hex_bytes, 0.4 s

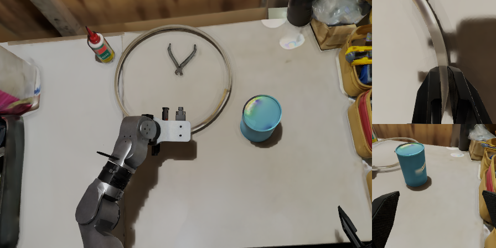R 272 665 14, -36 24 90, 93 1 37, 82. L -107 824 194, 36 92 16, -4 18 -98, 7. Camera 858, -9 96 26, 100 10 0

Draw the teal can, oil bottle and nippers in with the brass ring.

8008008008008008000007E89267FC7AB80B828FFF
